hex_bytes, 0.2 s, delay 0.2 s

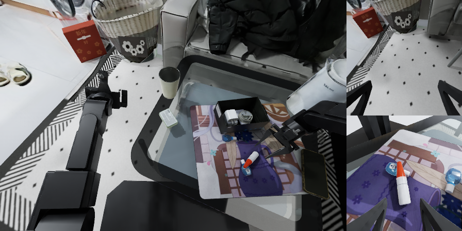R 333 540 166, -70 58 -41, -51 0 86, 49. L -247 509 400, -9 54 84, 99 15 1, 99. Base. Camera 581, 1 87 49, 100 -2 0

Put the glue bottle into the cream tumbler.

7C480584680080080083980080080080080080001C800800800
